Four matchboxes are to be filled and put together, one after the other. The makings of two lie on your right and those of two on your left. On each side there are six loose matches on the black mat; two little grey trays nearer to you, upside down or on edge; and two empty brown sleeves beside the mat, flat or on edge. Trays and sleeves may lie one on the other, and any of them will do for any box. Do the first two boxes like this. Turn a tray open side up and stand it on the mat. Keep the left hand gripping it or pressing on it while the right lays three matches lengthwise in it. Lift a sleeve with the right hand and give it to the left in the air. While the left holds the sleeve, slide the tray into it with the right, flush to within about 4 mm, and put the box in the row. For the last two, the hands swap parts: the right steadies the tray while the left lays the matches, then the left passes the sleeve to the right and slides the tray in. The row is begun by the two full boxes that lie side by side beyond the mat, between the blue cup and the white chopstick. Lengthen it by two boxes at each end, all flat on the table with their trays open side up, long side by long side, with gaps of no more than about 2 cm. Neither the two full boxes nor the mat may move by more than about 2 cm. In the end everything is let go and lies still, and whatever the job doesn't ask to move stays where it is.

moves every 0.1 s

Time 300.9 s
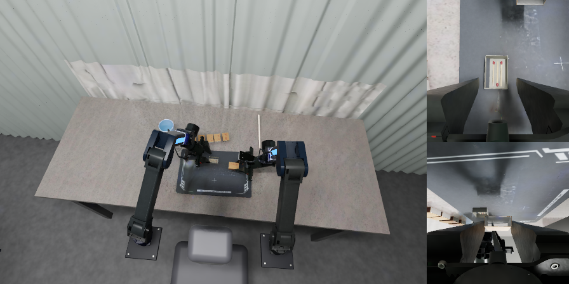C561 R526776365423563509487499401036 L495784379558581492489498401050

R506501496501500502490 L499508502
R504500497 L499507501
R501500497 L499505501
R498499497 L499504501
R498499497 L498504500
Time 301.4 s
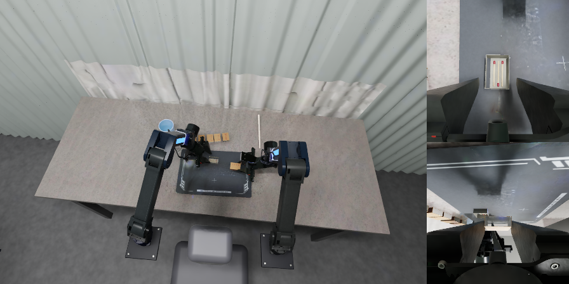C561 R528777364422562510487500401036 L495785379558581492489498401050

R498499497 L498505500
R498499497 L498505500
R499499499 L499503500
hold
hold
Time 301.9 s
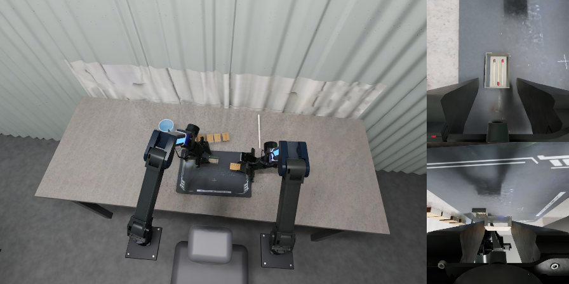C561 R528776364422561510487500401036 L494785379557582492489498401050

hold
L500503500501500501495
L500505500501500501495
L500508500500500500494
L500510499500500500494
L500508500500500500494
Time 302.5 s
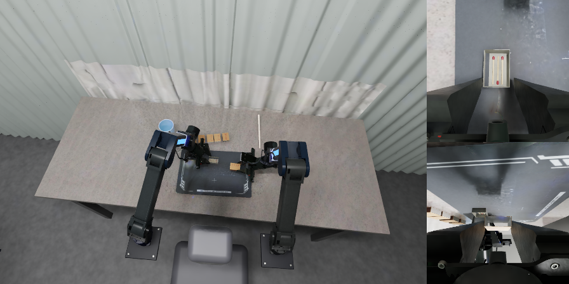C561 R528776364422561510487500401036 L494789379556582493488499401041

L500504501501500500494
L500502501500500500494
L500500501500500500494
L500500500500500500494
L500499500500500500494
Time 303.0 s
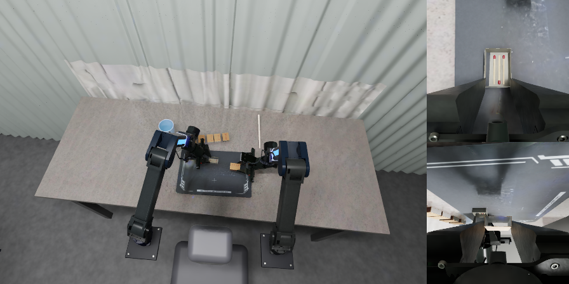C561 R528776364422561510487500401036 L494790379556582493488500401032

L500498500500500500494
L500497500500500500495
L502490498500501498495
L504483496500502496507
L511478488499505490500
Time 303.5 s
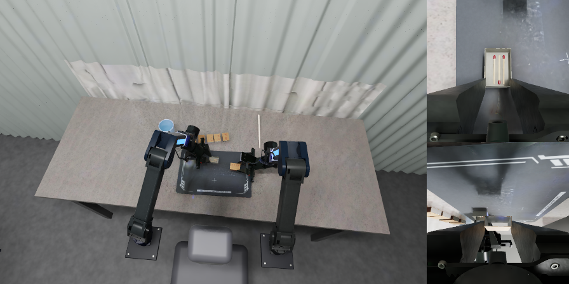C561 R528776364422561510487500401036 L495786378559580492487500401032

L517477481498507486500
L519482479497508485500
L519486483498507487500
L516490487499505489500
L513492489499504492500
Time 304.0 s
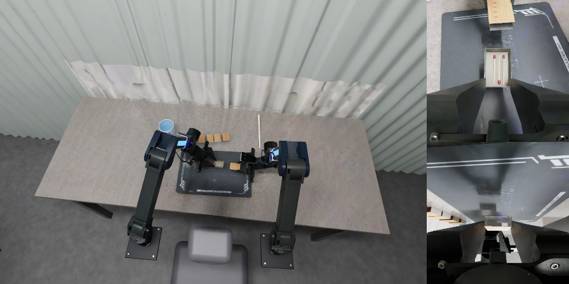C561 R528776364422561510487500401036 L501781370570569483478498403032

L511493493500503493500
L510494495500503494500
L509495496499502495500
L509496496499502495500
L508497496499502496500
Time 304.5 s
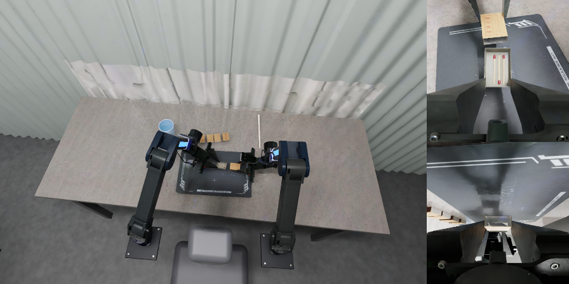C561 R528776364422561510487500401036 L505779367574563479474499404032

L508497498500501497500
L507497499
L505498499
L503498499
L502498499
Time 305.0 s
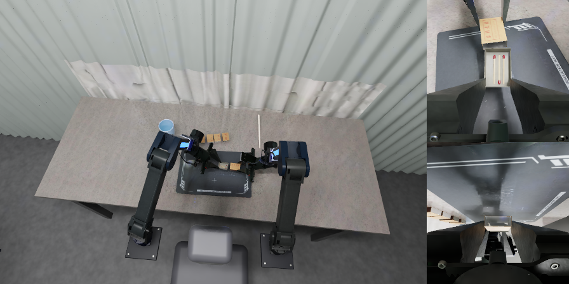C561 R528776364422561510487500401036 L507779367575563479473500404032

L502498499
L501498499
L502498499
L501498499
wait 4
L504499501500501498490
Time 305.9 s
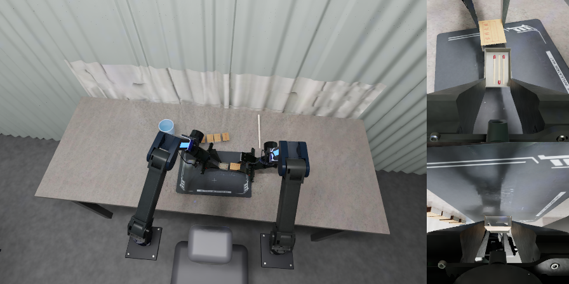C561 R528776364422561510487500401036 L507779367576562478473500404032

L507499502500501497490
L507500501
L506502499
L504503500
L503503500
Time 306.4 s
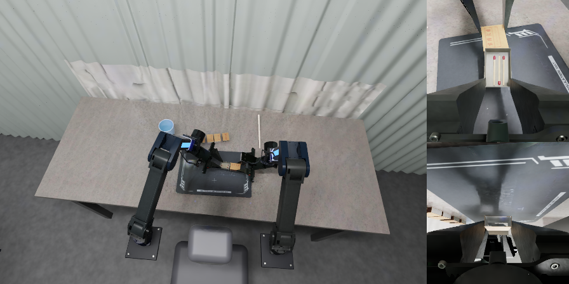C561 R528776364422561510487500401036 L509778367577560478472500404031

L503504502
L503505503
L502506504
L502506503
R498499499 L501505503
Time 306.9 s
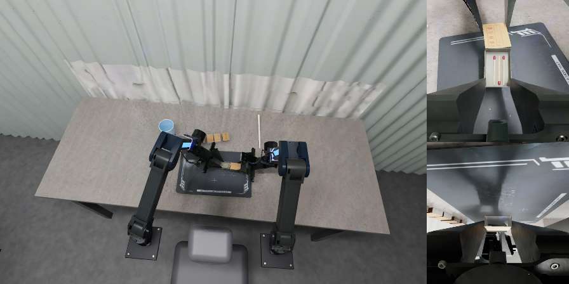C561 R528777364422562510487500401036 L510780368577559478472500404031

R498499498 L501503502
R498499498 L500502502
R498499498 L500502502
R498499498 L500502502
R498499498 L500502502
R498499499 L500502502
R498499499 L500502502
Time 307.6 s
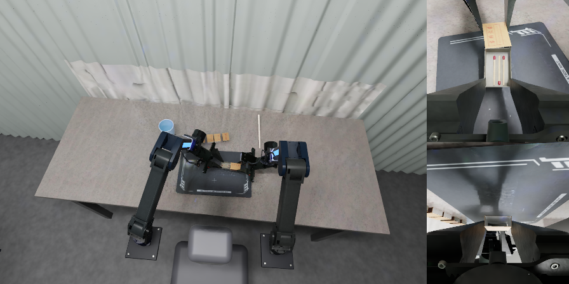C561 R528777364422562511487501401036 L510780368577559477472499404031

L500501502
L500501502
L500501502
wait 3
L501499501501497505490
L501497500502495510490
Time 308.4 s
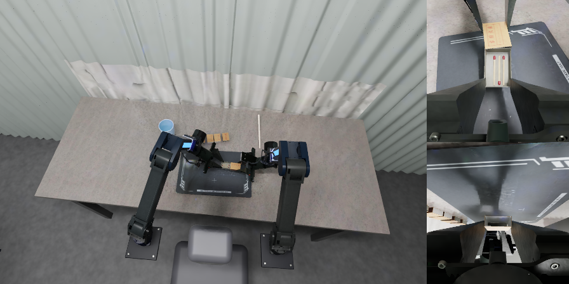C561 R528777364422562511487500401036 L511780368576561479473500404031

L501496499503494513490
L502496498503493512490
L504496498502494510490
L505496499501495508490
L506496498501496507490
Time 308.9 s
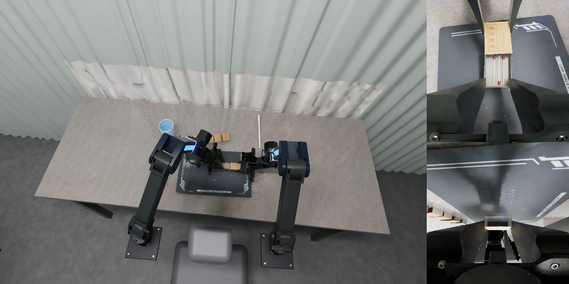C561 R528776364422561510487500401036 L512779367566574487481500402031

L506495497501496507490
L506495497501496506490
L506495498500497504490
R502501500 L505496498500497504490
R503502501 L505497499
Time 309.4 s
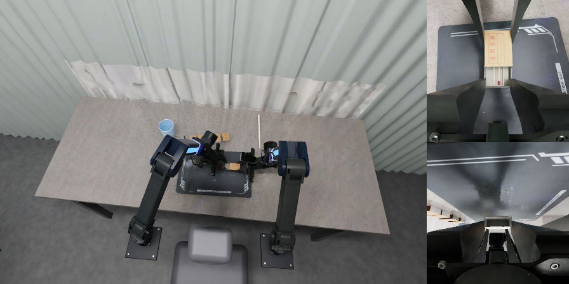C561 R527776364421560510487500401036 L515778365560579490485499401031

R502502501 L507497499
R502502501 L505497500
R502502501 L502498500
R503502500
R503502500
R503502500
R502502500
R502502500
R503502500
R502502501
R502502501
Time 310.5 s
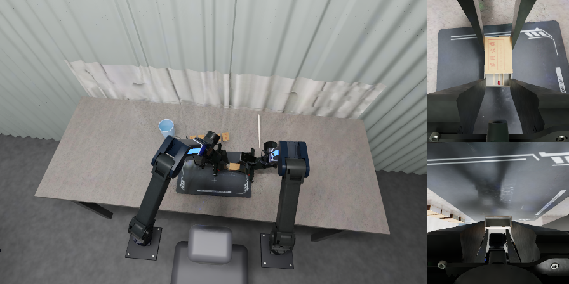C561 R527776364421560510488500401036 L517777365560580491486500401031

R502502500
R502501501
R502501501
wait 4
L498500500500500500514
L497500500500500500510
L492502500499501501506
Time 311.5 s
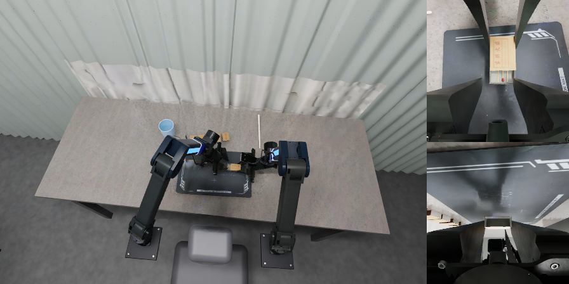C561 R529777363423563509487499401036 L516776367560579493487501401041

R497497502502500503490 L487506496498501502500
R496496502502500503490 L487507495498501506500
R497496501 L489506495499501509500
R498497501 L495504500499501510500
R498498500 L498504503499501510500
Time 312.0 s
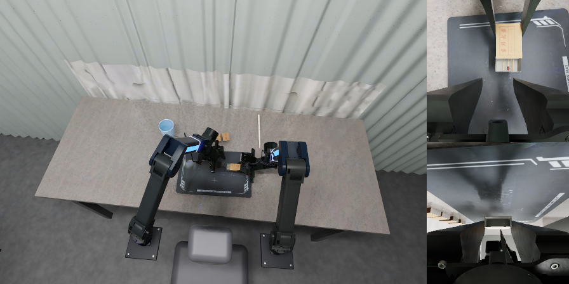C561 R528777363422561510487500401036 L513775370553584495487502401041

L501506501498502510500
L501510497497502511500
L505509493497501511500
L507508490498501510500
L504508490497501507500
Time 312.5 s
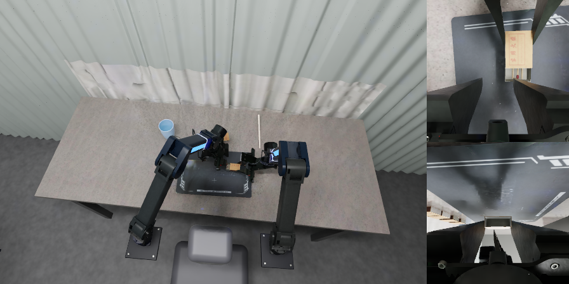C561 R528776364421561510487500401036 L517775372543590496485503401041

L502509491497500504500
L502509491497500503500
L502508492497500502500
L504508491497501502500
L504507492497500502500
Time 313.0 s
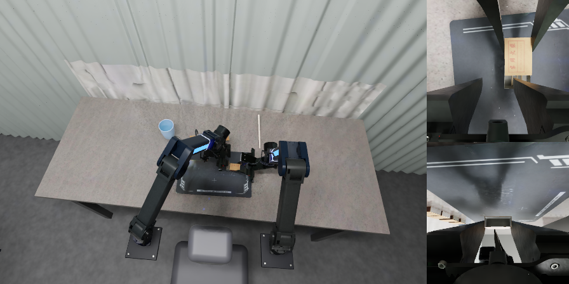C561 R528776364421561510487500401036 L519775371542591496486503401041

L504507492497500502500
L503508492497501502500
L500509492497501502500
L499508492497501502500
L498508492497501502500
L498508492497501502500
L498508492497501502500
L498508492497500502500
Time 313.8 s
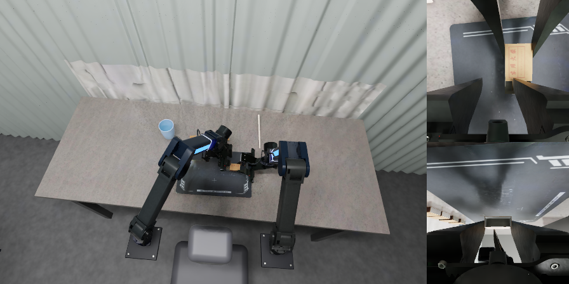C561 R528777363421561510487500401036 L520775371542591496486502401041

L498507492497500502500
L498506493
R499498502 L498505494
R499498502 L499504496
R499497502 L499503497
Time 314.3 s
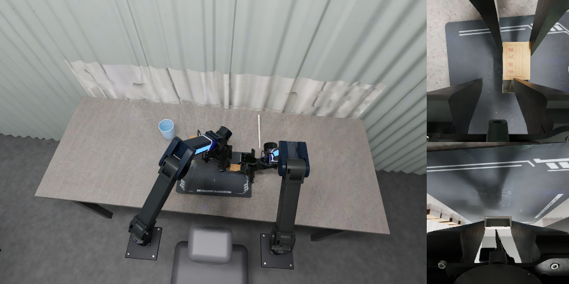C561 R528777363422562510487499401036 L520776370541591495486501401041

R499497502 L499502498
R499497503 L499502498
R499497503 L499501498
R499497502
R499497502
R498497502
R499497502
R499497502 L498499499
R498497501 L498498500
R498497501 L497497500
R498498500 L497497501
